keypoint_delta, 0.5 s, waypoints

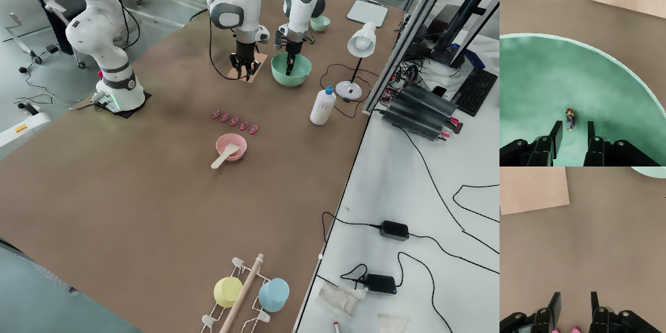R 22 751 999, 0 100 0, 90 0 -43, 37. L 250 838 1181, -1 100 0, 12 0 99, 31. Camera 883, 5 82 57, 100 -6 0

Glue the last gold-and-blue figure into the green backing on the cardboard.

R500500500504500498496500502 L496514493498500493503500506
